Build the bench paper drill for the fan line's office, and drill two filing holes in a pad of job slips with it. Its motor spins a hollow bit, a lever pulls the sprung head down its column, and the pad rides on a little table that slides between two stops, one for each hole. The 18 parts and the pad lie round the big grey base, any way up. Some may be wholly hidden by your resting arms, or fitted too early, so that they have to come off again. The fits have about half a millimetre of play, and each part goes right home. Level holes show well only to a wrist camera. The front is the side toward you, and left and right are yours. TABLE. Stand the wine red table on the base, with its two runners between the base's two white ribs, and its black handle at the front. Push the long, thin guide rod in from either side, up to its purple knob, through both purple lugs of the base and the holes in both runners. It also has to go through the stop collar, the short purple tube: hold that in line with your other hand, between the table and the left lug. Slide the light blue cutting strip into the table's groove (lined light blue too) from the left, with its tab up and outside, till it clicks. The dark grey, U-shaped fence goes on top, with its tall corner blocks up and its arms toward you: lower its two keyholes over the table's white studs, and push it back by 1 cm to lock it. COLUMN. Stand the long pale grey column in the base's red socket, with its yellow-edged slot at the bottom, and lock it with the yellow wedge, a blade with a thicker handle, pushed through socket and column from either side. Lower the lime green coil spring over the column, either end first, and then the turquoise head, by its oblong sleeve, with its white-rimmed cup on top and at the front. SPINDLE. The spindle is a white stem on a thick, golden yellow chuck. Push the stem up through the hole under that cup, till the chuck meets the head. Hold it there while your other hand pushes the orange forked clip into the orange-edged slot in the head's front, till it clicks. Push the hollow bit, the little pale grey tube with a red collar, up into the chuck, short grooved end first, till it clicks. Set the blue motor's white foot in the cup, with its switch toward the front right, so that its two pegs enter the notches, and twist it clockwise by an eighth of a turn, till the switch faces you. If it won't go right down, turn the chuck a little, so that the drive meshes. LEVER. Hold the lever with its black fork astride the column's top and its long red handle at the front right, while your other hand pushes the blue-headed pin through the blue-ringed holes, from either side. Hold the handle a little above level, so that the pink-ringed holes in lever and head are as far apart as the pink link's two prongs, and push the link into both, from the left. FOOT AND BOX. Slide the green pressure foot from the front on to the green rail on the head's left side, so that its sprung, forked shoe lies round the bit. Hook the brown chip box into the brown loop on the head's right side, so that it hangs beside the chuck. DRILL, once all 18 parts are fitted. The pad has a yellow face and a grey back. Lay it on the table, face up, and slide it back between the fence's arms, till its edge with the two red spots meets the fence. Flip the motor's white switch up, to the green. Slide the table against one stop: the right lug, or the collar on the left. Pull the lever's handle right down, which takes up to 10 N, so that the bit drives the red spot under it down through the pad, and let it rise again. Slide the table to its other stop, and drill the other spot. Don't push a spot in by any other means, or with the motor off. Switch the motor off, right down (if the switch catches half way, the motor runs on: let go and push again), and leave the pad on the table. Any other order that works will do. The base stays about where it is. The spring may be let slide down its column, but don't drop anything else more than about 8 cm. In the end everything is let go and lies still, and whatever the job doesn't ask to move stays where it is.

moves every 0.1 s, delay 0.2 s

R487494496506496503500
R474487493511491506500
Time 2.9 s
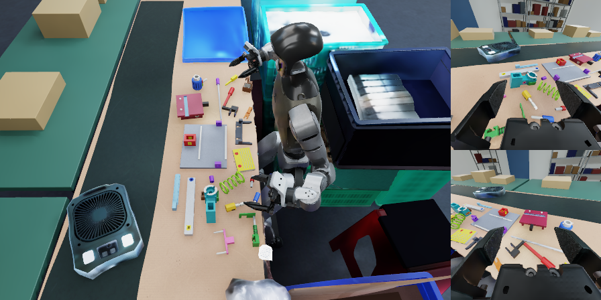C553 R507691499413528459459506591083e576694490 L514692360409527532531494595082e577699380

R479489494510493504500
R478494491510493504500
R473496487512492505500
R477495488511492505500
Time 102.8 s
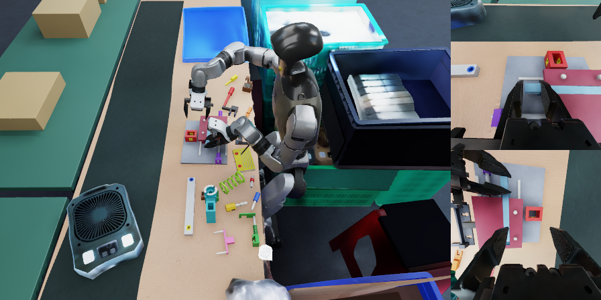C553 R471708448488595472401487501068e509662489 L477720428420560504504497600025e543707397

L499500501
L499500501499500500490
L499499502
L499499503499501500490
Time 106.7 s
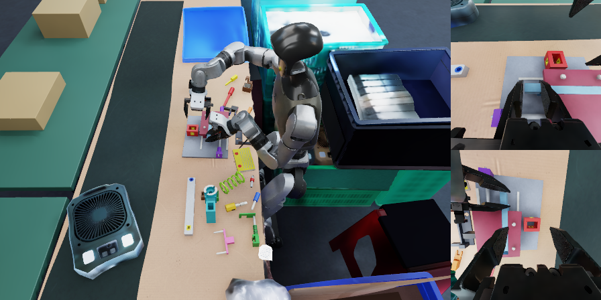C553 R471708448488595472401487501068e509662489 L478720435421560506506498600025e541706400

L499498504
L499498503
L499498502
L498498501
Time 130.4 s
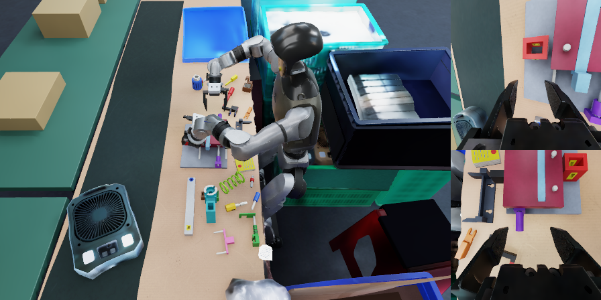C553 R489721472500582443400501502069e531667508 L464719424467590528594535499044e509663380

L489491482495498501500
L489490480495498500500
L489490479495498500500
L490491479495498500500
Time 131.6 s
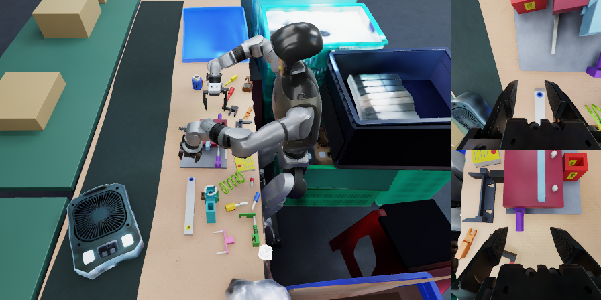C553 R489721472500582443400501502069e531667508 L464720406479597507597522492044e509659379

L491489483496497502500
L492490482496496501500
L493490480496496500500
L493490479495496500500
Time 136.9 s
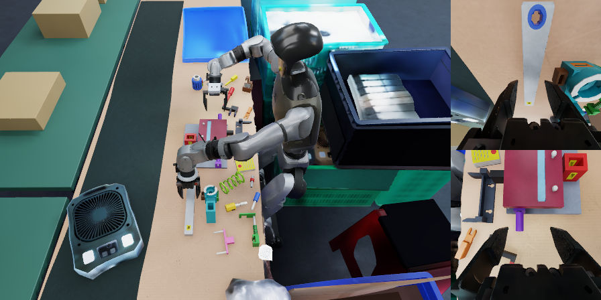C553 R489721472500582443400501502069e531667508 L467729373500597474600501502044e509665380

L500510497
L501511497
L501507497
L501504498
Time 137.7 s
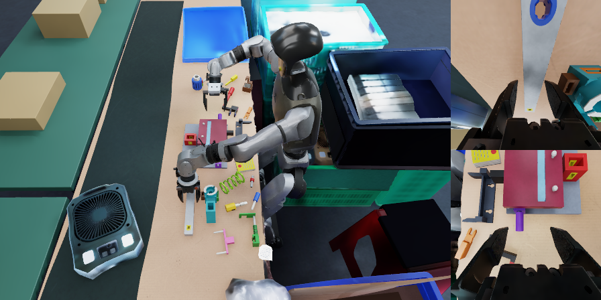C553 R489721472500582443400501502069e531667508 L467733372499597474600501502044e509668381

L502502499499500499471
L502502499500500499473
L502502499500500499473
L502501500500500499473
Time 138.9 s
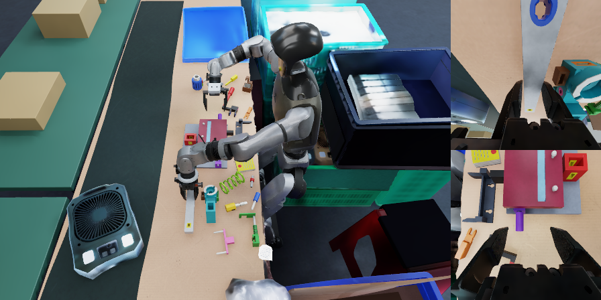C553 R489721472500582443400501502069e531667508 L467727372500596473600500501028e509664379

L497495502
L497495501
L497495501
L496495502
L497496501
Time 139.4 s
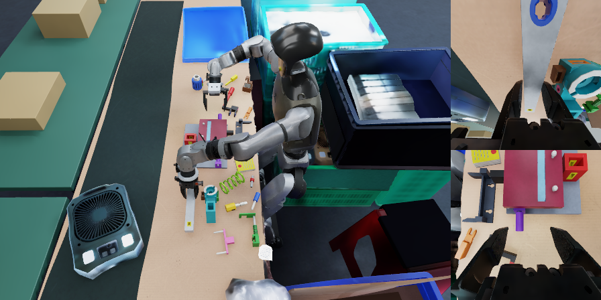C553 R489721472500582443400501502069e531667508 L468727372501596473600500501028e509663379

L498498501
L498499501
hold
hold
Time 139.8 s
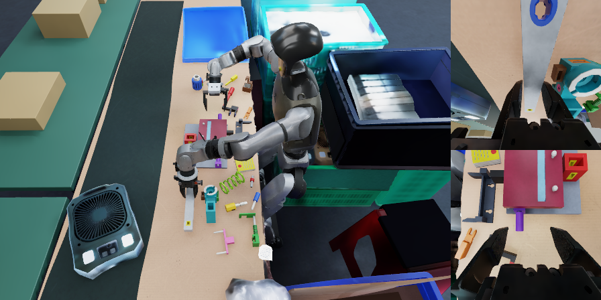C553 R489721472500582443400501502069e531667508 L467726373500596473600501502028e509663379

hold
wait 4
L501494502501501500490
L501489505502502501490
L501485507503503500490
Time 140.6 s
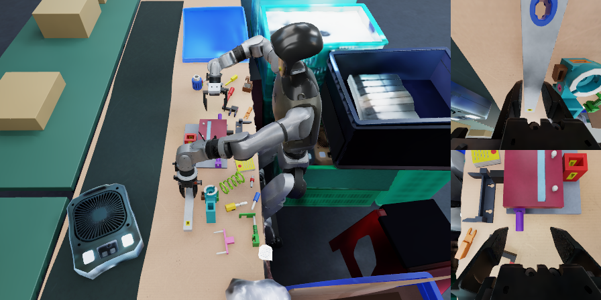C553 R489721472500582443400501502069e531667508 L467725373499596474600501502028e510662379

L502486507503503500490
L502486507503503500490
L503486508503503499490
L502490507503502499490
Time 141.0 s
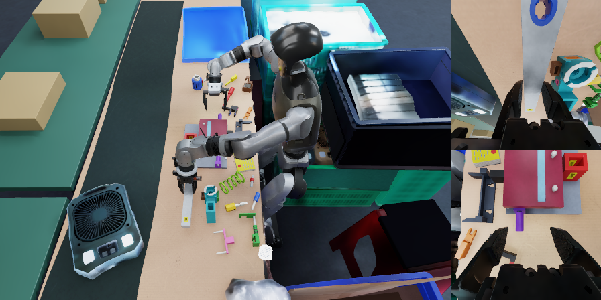C553 R489721472500582443400501502069e531667508 L466720374497597476600502498028e510658377

L502492509505503500490
L502493513506504500490
L502492516507505501490
L501491518508506501490
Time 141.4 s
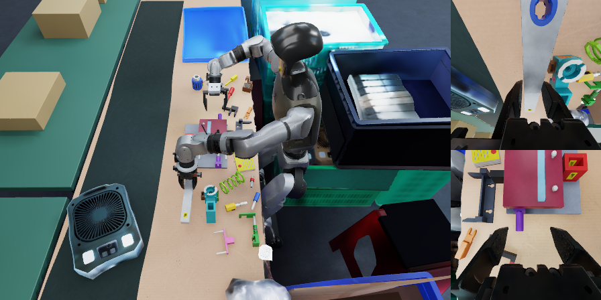C553 R489721472500582443400501502069e531667508 L467716377497598481600503495028e511655375

L502491517508506501490
L501494514506505500490
L502496515506504501490
L501497517507505501490
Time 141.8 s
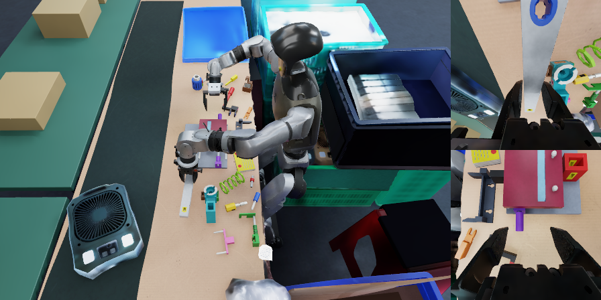C553 R489721472500582443400501502069e531667508 L467713381495599488599504490028e512653374

L502496521509506502490
L501496520509506502490
L502496519509505502490
L501496520509505502490
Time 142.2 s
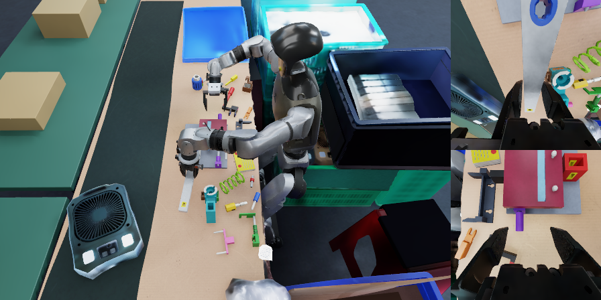C553 R489721472499582443400501502069e531667508 L468712386493600496599506485028e513653373

L502497520509505502490
L502497522510505502490
L503497521510505502490
L503498520510505502490
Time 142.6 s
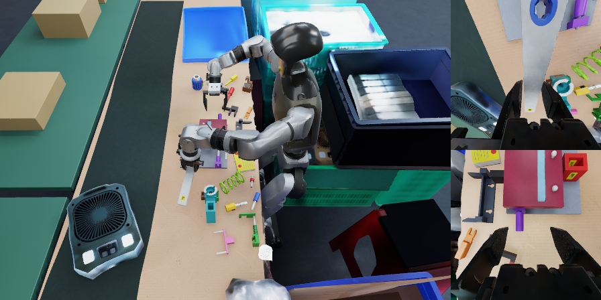C553 R489721472499582443400501502069e531667508 L468711392490599505598511481028e514652372

L503498520509505502490
L503497521510504502490
L503496521510504503490
L503496521511504503490
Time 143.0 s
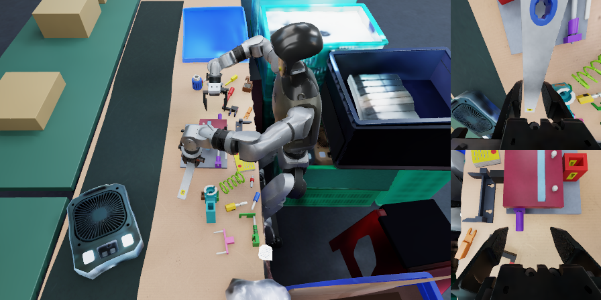C553 R489721472500582443400501502069e531667508 L469710398488598515596515477028e514653371

L503496521510504502490
L503495521510504502490
L503495521510504503490
L504494522511504503490e503508495
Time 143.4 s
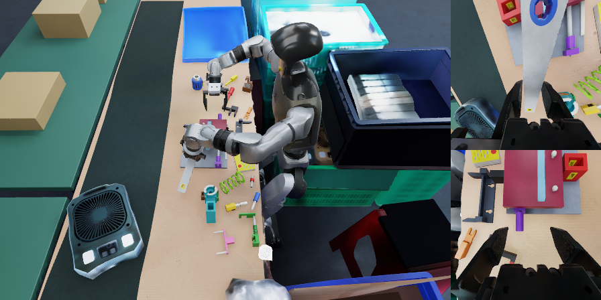C553 R489721472499582443400501502069e531667508 L469709403486596525595520476028e515654369

L503494522511504503490e503509495
L501492519510504504490
L500490518509504505490
L502490519510504504490
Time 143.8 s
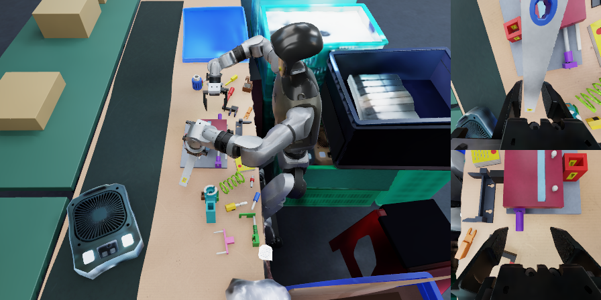C553 R489721472499582443400501502069e531667508 L470708409485592535594524475028e516655368

L503491520511503504490
L504490521512503503490
L503491519510503503490
L503490518510503503490
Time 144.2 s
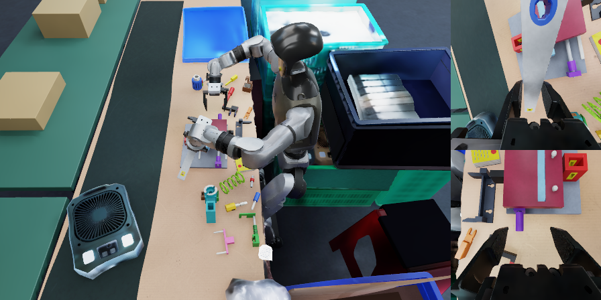C553 R489721472499582443400501502069e531667508 L470706414482587545591532475028e516657368

L503489518511503504490
L504487520512503504490
L504486521512503504490
L504488517510502503490
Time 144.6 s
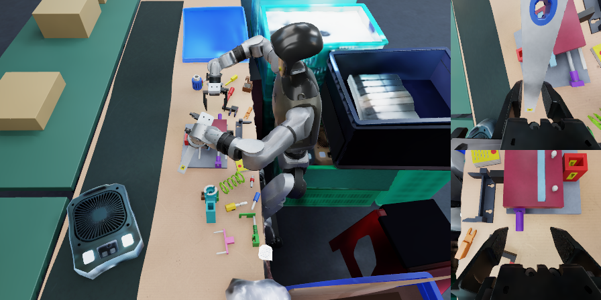C553 R489721472499582443400501502069e531667508 L471704419480582554589538476028e517657367

L504488516510502503490
L504487516511502504490
L504485518513502504490
L504483519513503504490
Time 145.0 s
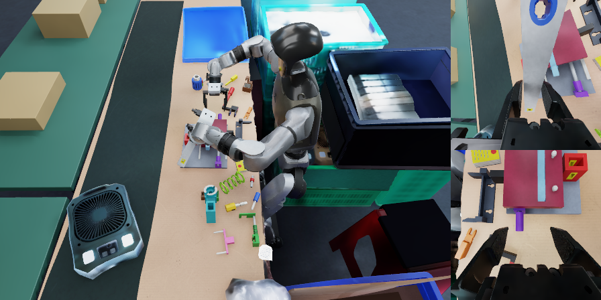C553 R489721472499582443400501502069e531667508 L471701424478575562587544479028e517658366

L503486515510502503490
R497496498501501504500 L504485514510502504490
R493493496501501508500 L505484515512502504490
R492490493500500510500 L505482516513502505490
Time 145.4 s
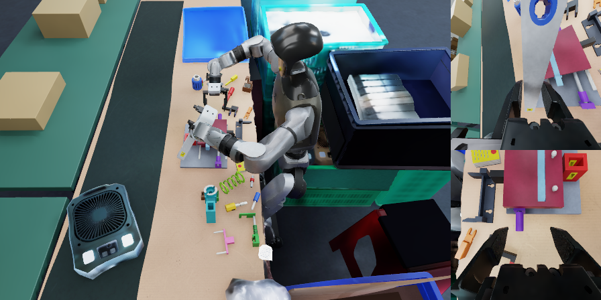C553 R488721472498583444400500502069e531666508 L472698428476568569585549482028e518659366

R491489492500500510500 L504480517513502505490
R494492495500500507500 L504484512510502503490e502508498
R494496493500500508500 L504484511510501503490e503509497
R492497490499501510500 L504481512511502505490
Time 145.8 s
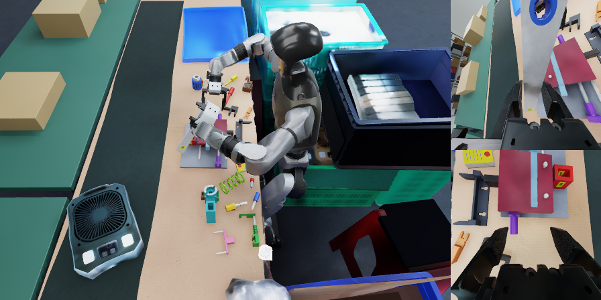C553 R486718469489582444401489503069e532665509 L472694431474558577583554487028e519661365

R491497488499501511500 L504478514512502506490
R491497489500500511500 L505478513513502506490
R491496488499500512495 L506478512513502506490
R492496486498500512495 L506477511514501506490
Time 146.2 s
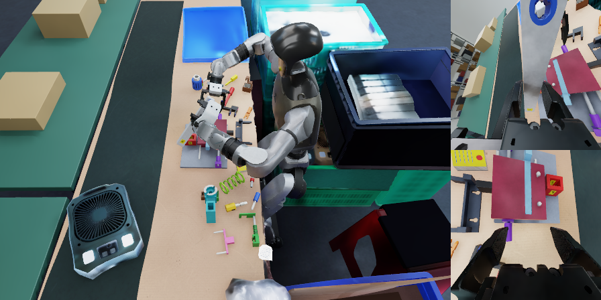C553 R483717466479580443403478504069e533665509 L473690435472548583581559493028e520663364

R493495484497500512500 L506476510514501506490
R493495485498500512500 L506476509514501505490
R493494485497500512495 L506476508514501505490
R493493484497500512495 L506475507514501505490
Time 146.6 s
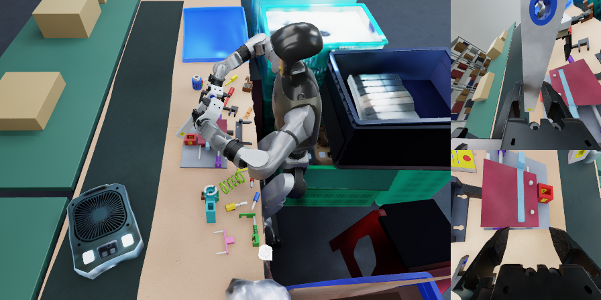C553 R481716462469575442406466506065e533666509 L474685437470537588577564500028e521665363

R494492483496500512500 L507474506514501505490
R495492484496500511500 L507475505513501505490
R495491485496501511495 L507476504514501505490
R495490485496501512495 L507476503514501505490
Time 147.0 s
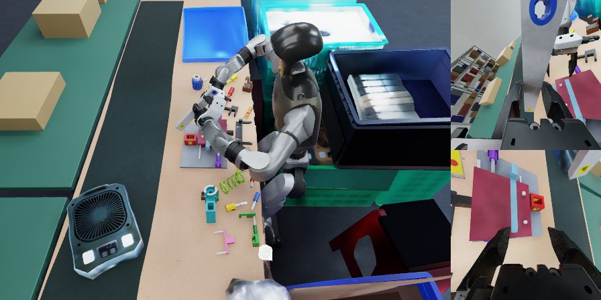C553 R479714457459568440412454508061e534667509 L475679439468524592574567508028e521666363

R496489484495501512500 L508475502514501505490
R497489485495500511500 L508475502513501505490
R497488485495500511500 L509476501513500505490
R498487485495500511500e503511499 L509476500514500505490e506510498
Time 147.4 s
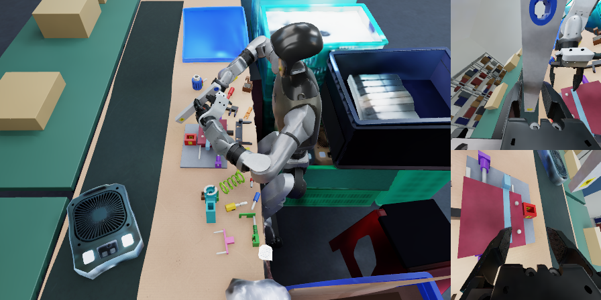C553 R477711452448558437419443513057e535669509 L476673439467508594570569519028e523668362

R499486485494501511500e504512498 L510477499514501506490e506511498
R497485486494501511500 L509476499513501507490
R497483487494501512492 L510475498513501507490
R499484487494501511492 L510477496513501506490
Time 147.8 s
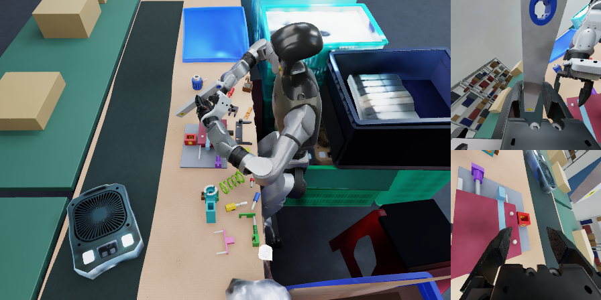C553 R476707448441547435427435519057e536672509 L478667439466494594566569529028e524671362

R501484487494501511500 L511478495513501505490
R501483486494501510500 L512478495513501506490
R502483488494501510500 L512480494513500506490
R502483489493501510500 L512481493513500506490
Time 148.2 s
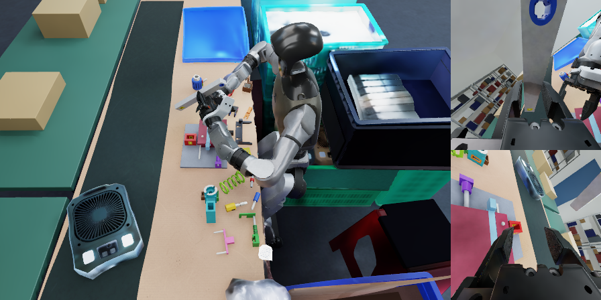C553 R475702444435535433435428525050e536674508 L479662437465481592563568538028e526672361

R503483489493501510500 L513481493513501506490
R503482488492501510500 L513481492513501506490
R503486491495500507500 L511485495510501504490
R503487493495500507493 L511490494510501504490e506512501
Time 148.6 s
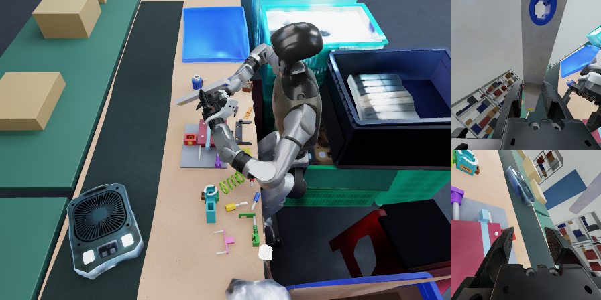C553 R475697441430523433444424533050e537676508 L482658434466467588558566547028e527675361

R504485493494501508493 L512494492511501504490
R505482491492501509495 L513494490512501505490
R505480490492501510500 L511494488512500506490
R504487493495501507500 L510494492508501505490
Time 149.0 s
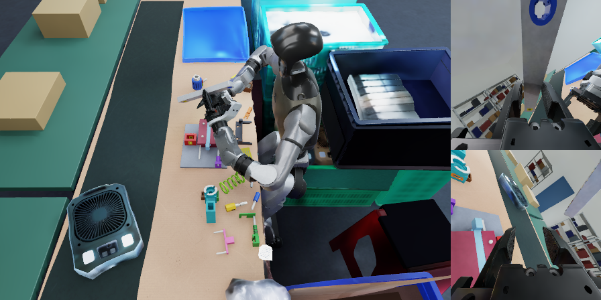C553 R476692439427512433451422539043e537678507 L484657432467457584556563554028e529678361

R505487494495501507500 L507494495505501503490
R506486494494501507500 L505494498503501501490
R507483493492501508500 L503495498
R507482493492501508500 L503496498
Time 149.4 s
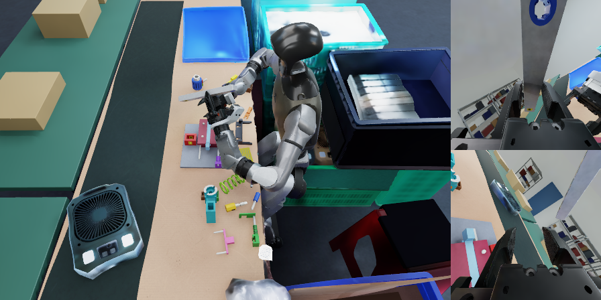C553 R476688438424502434459421545042e538680506 L486657431469452582554562557028e530681362

R508482494491501508500 L503496498
R508483495491501508500e506513494 L503496498
R508484496492501508500e506513494 L503497499
R507482496493501508500 L502498499
